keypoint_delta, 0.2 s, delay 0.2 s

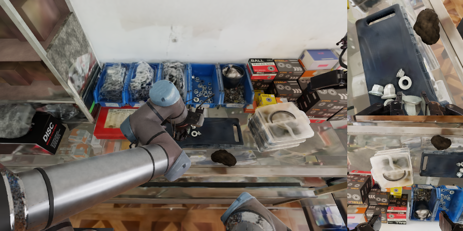R 371 332 291, 2 87 49, -100 2 -1, 87. L 52 667 345, 27 96 11, -33 20 -92, 32. Camera 765, -1 84 54, 100 1 0

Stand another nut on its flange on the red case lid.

L453495487439492583427502521
